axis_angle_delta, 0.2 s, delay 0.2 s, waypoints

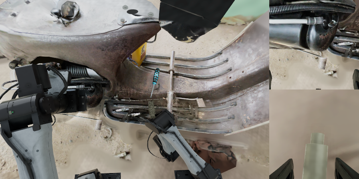R 236 -163 15, 57 -23 -78, -37 -93 0, 52. L 275 278 571, 50 2 -86, 3 -100 0, 98. Camera 37 52 1068, 48 -1 -88, -4 -100 -1

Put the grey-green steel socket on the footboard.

right position: 0.2 -0.1 -0.1; rotation: -0.64 -0.38 -0.67 0.8; gripper: 5.2
left position: 0.0 0.0 0.0; rotation: 0.20 -0.98 0.06 0.1
